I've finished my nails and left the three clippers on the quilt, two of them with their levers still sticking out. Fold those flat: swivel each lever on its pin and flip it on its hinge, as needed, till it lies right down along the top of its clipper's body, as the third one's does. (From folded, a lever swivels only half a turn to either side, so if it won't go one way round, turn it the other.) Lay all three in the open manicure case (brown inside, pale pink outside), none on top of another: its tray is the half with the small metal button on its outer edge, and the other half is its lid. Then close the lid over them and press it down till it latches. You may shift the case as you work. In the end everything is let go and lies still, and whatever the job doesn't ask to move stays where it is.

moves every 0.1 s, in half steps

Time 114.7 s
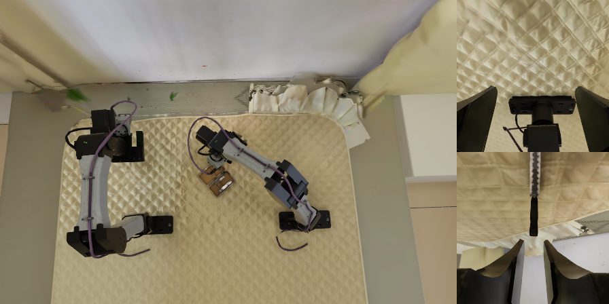C579 R513761308527593524431502573021 L413734286500599517600500502086

R503492502
R503492502
R502492504
R502492504
R502492504
R502492504
R502492504
R502492504502500501485
R500494503502500501485
R500496500500500500491
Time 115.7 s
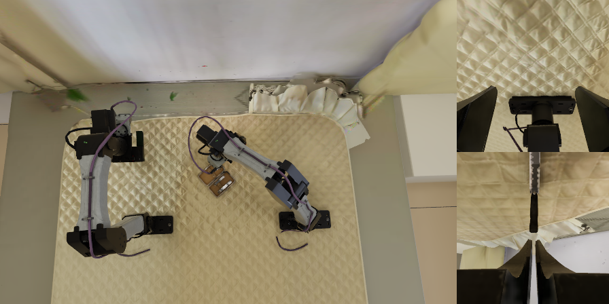C579 R514760308528593524432501573003 L413734286500599517600500502086

hold
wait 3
R497508498
R494514495
R488524489500498500500
R483534485
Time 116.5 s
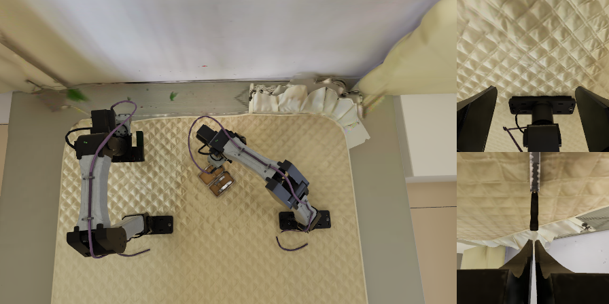C579 R514760308528593524432501573002 L413734286500599517600500502086

R481544481
R477554478
R477564478
R478570479
R480580480
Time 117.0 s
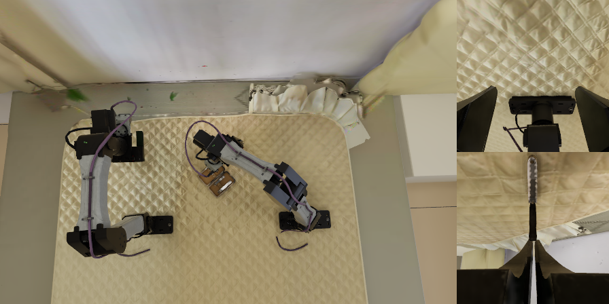C579 R511762305526593526432499573002 L413734286500599517600500502086

R484584481
R487578483
R491574486
R492570487
R492570487
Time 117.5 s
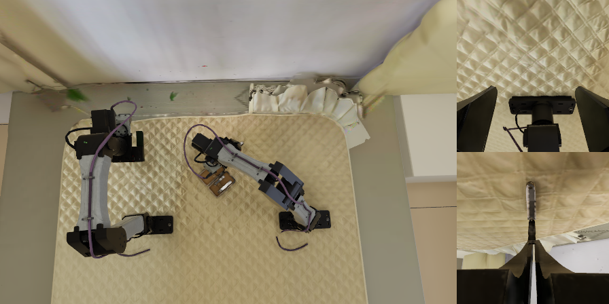C579 R509767304526593526432499573002 L413734286500599517600500502086

R493570485496498495500
R495570486496498495500
R498570486496498495500
R498568489496498495500
R498562489496498495500
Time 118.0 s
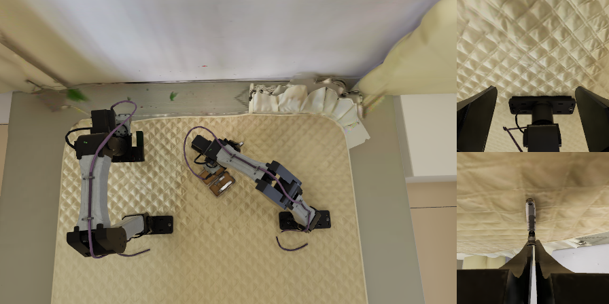C579 R508770304526593526432498573002 L413734286500599517600500502086

R498556489496496495500
R499554487495496496500
R499552487495496494500
R499550487495496494500
R499548487495496494500
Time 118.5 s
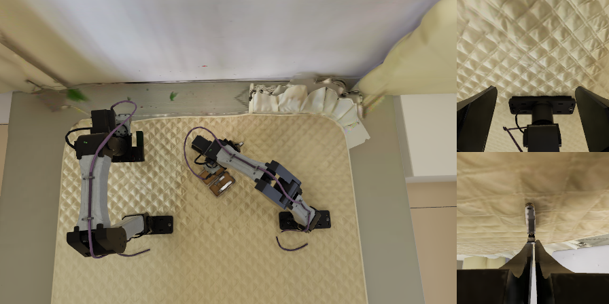C579 R508771304526593526432498573002 L413734286500599517600500502086

R499548487496496495500
R499548487495496494500
R499548487495496494500
R498548489494496495500
R499548487494496495500
R499548487494496495500
R498548489495496494500
R499548487494496495500
R499548487494496495500
R498548489494496495500
R499548487495496494500
R499548487494496495500
R499548487494496495500
R499548487494496495500
R499548487495496494500
R499548487495496494500
R498544489495498496500
R500538490
R501534491
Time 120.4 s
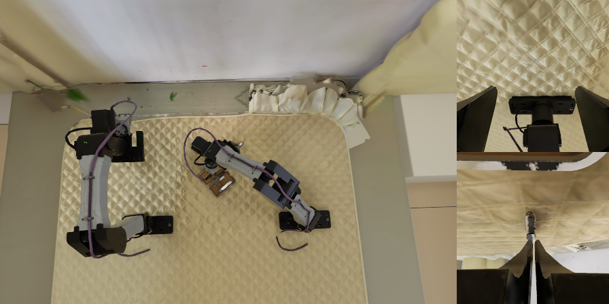C579 R508773304526593526432499573002 L413734286500599517600500502086

R501534491
R501532491495498496500
R501532491495498496500
R501538488495498496500
R501544488495498496500
R501544488495498496500
R502548487495498496500
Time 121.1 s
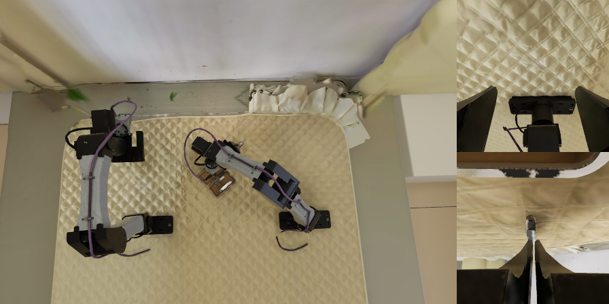C579 R508774304526593526432499573002 L413734286500599517600500502086

R501552486495498496500
R501548486495498496500
R501546486495498496500
R501546486495498496500
R501546486494498498500
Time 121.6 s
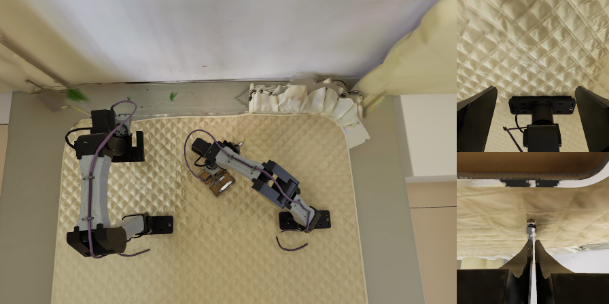C579 R508774303527592527431498573002 L413734286500599517600500502086

R501544486494500498500
R501546486492500497500
R501546486492500497500
R501546486492500497500
R501544486492500497500
R501544486492500497500
R501544488491500499500
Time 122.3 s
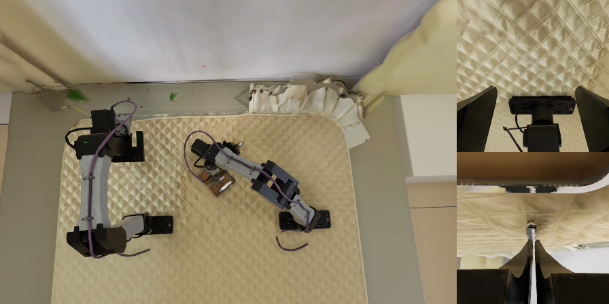C579 R508774303528592529431498572002 L413734286500599517600500502086

R501542488490500500500
R501542488490500500500
R501526488490500500500
R499510487490500500500
R499486487489500502500
R499464487488500503500
R501454488479500512500
R500446493476500520500
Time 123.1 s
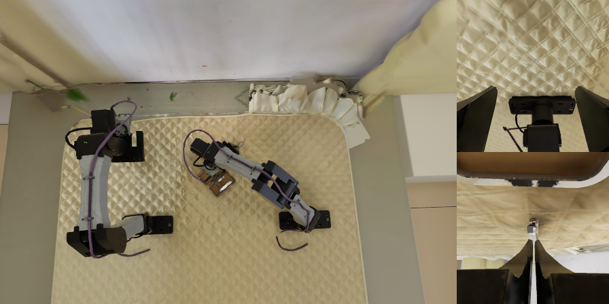C579 R508773302526594523431501573002 L413734286500599517600500502086

R502450497469500529507
R500452500466498537507
R494464498466496540526
R490476493467494538522
R485496489473492530535
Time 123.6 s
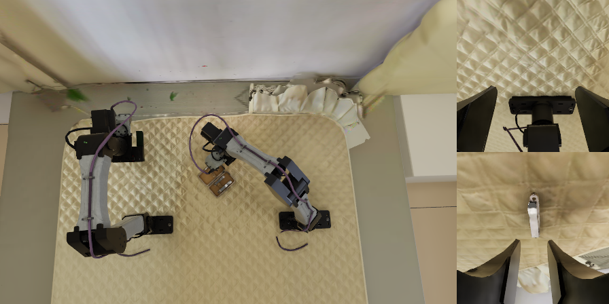C579 R510770304510599506434502575034 L413734286500599517600500502086

R484512488480492525522
R485508489487492518513
R487516491492494514509
R488520496496496512508
R490522500497496510505
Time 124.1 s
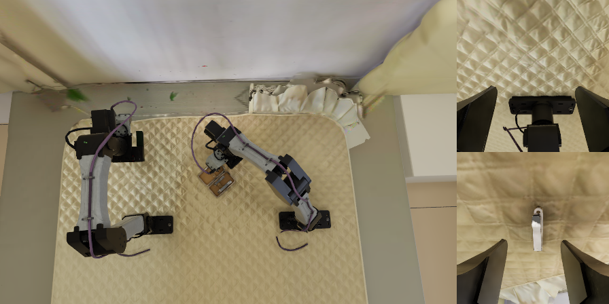C579 R509773302505600500433504574059 L413734286500599517600500502086

R489522502499496509500
R490518503499496509500
R493522500497496508500
R496524499497498508500
R496528499496498505500
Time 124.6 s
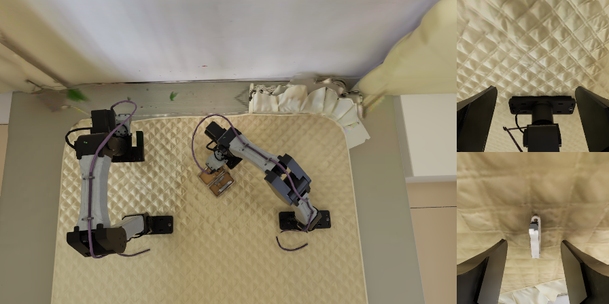C579 R509775302503600501432502574059 L413734286500599517600500502086

R494528501496498505500
R494524501496498505500
R497522498496498505500
R497520498495498504500
R497520498495498504500
R497520498495498504500
R497520498496498505500
R497520498496498505500
R497520498495498504500
R497512498495498504500
R497502498495498504500
R497502498495498504460
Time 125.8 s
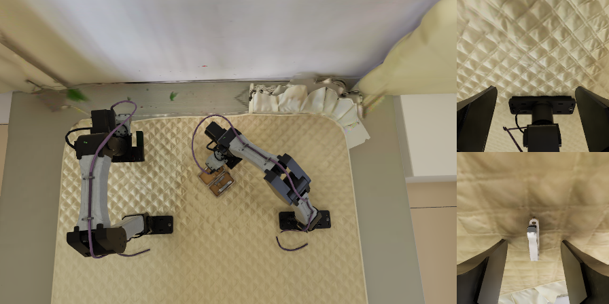C579 R509776303503600501432501574051 L413734286500599517600500502086

R497502498496498505460
R497502498495498504460
R497502498495498504479
R497502498495498504488
R497502498495498504490
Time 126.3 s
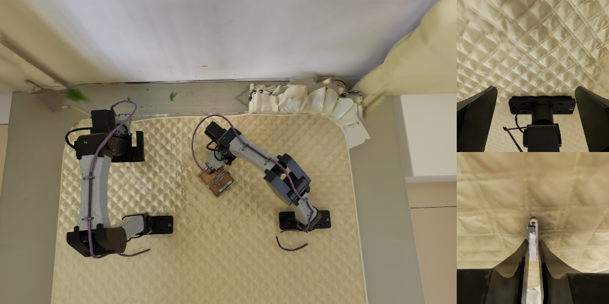C579 R509776303502600501432501574010 L413734286500599517600500502086

R497502498495498504490
R497502498496498505490
R497502498496498505490
R497502498
R497502498
R497502498
R497502498
R497502498
R497502498
R497502498
R497486498
R497470498
R494440491
R492412487
R481400461
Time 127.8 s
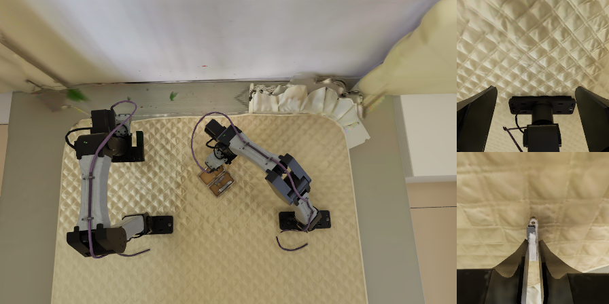C579 R508772302502600498432503573010 L413734286500599517600500502086

R473396436
R467414409
R463434401
R468452405
R485464432500508500490
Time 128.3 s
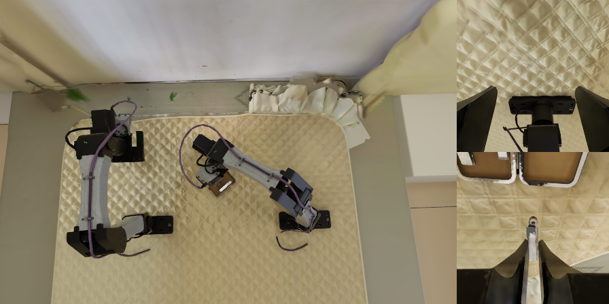C579 R499762288501600499429501570010 L413734286500599517600500502086

R488470432501510498490
R487470423501510498490
R479468413502508501490
R486470428503506502490
R490476436503508502490
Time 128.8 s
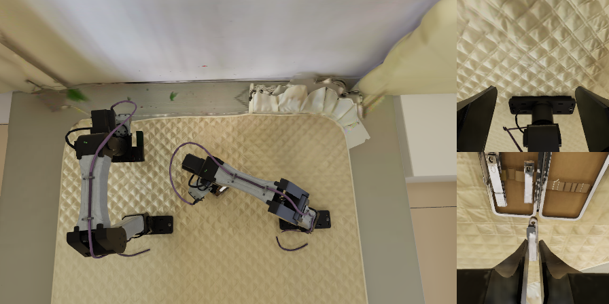C579 R493761274501600498429502570010 L413734286500599517600500502086

R495486442502510501490
R494492446503510500490
R496504455502506501490
R500512470503506502490
R502518484503506502490
